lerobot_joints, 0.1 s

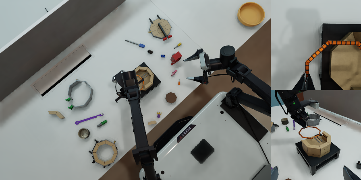R joints -4 49 34 -6 -54 -19, 276 -184 226, 60 76 -24, 79 -62 -1, 88. L joints -32 118 110 -63 -9 -24, 420 80 125, 32 -4 -95, -9 -100 1, 4. Camera 204 200 1200, 17 -13 -98, -69 -73 -2
{"right_j1.pos": -4.0, "right_j2.pos": 49.3, "right_j3.pos": 33.5, "right_j4.pos": -5.8, "right_j5.pos": -53.9, "right_j6.pos": -19.0, "right_grip.pos": 100, "left_j1.pos": -31.8, "left_j2.pos": 117.5, "left_j3.pos": 110.0, "left_j4.pos": -62.9, "left_j5.pos": -9.2, "left_j6.pos": -24.3, "left_grip.pos": 5}

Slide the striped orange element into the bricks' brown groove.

{"right_j1.pos": -4.0, "right_j2.pos": 49.3, "right_j3.pos": 33.5, "right_j4.pos": -5.8, "right_j5.pos": -53.9, "right_j6.pos": -19.0, "right_grip.pos": 100, "left_j1.pos": -32.1, "left_j2.pos": 117.7, "left_j3.pos": 108.7, "left_j4.pos": -60.9, "left_j5.pos": -10.3, "left_j6.pos": -24.9, "left_grip.pos": 0}
